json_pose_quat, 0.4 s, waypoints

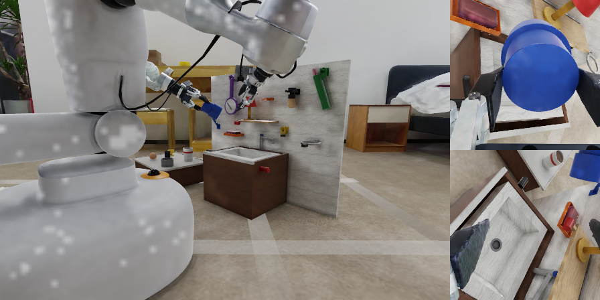R 434 -61 455, 8 79 -60, 54 48 70, 80. L 454 182 435, 73 -47 -50, -5 -77 64, 56. Camera -212 -768 448, 62 76 -18, 77 -63 0
{"right": {"position": [0.434, -0.061, 0.455], "rotation": [0.091, -0.268, -0.854, -0.436], "gripper": 0.080}, "left": {"position": [0.454, 0.182, 0.435], "rotation": [0.322, 0.858, 0.113, 0.383], "gripper": 0.056}}

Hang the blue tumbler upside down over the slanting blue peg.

{"right": {"position": [0.434, -0.060, 0.455], "rotation": [0.091, -0.268, -0.854, -0.437], "gripper": 0.081}, "left": {"position": [0.489, 0.290, 0.461], "rotation": [0.091, 0.919, 0.155, 0.352], "gripper": 0.039}}
